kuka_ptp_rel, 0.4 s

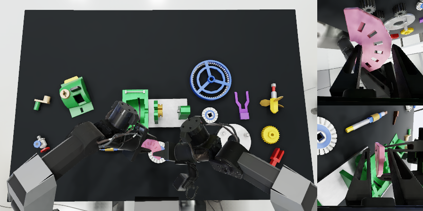R joints 49 95 -83 30 22 -125, 259 5 177, -13 77 -62, 19 64 75, 21. L joints -44 100 -99 49 -20 -101, 291 27 165, -16 -64 -75, 89 -43 18, 35. Camera 325 3 853, 14 0 -99, 0 -100 0

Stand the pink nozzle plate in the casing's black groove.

R: PTP_REL {A1 0.66, A2 1.12, A3 0.09, A4 -1.39, A5 -0.49, A6 0.46}
R: GRIP(19.7)
L: GRIP(0.0)
